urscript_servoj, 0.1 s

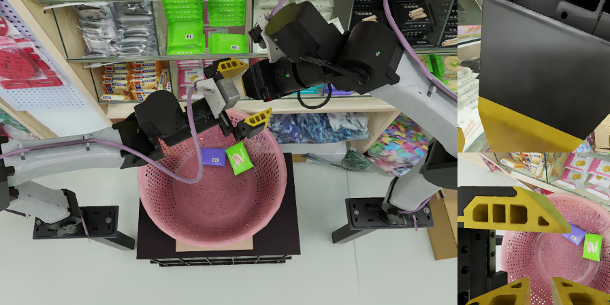R joints 62 95 119 -73 -2 40, 184 -46 365, 28 58 -76, 46 -78 -43, 13. L joints -70 85 58 32 -4 8, 178 -49 352, 41 -91 8, -90 -42 -13, 93. Camera -173 -3 979, 34 1 -94, -3 -100 -2
servoj([1.0797, 1.6643, 2.0750, -1.2799, -0.0282, 0.6903]) # right
rq_move(219) # right
servoj([-1.2183, 1.4919, 1.0100, 0.5638, -0.0739, 0.1378]) # left
rq_move(4) # left

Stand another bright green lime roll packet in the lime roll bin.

servoj([1.0692, 1.6923, 2.2032, -1.4118, 0.0014, 0.5874]) # right
rq_move(220) # right
servoj([-1.2218, 1.4116, 0.9369, 0.5053, -0.0981, 0.1025]) # left
rq_move(0) # left
